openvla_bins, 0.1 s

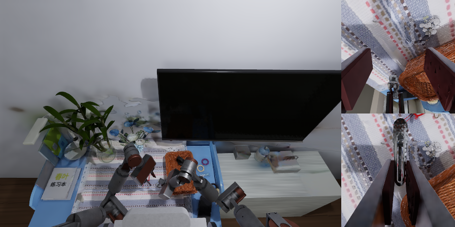R -46 436 1073, -37 47 80, 43 -68 59, 9. L -117 404 1102, 31 74 60, 49 -66 57, 48. Camera 1222, -1 -67 -75

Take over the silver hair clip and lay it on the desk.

148 123 129 126 124 122 14 134 126 136 138 138 146 145
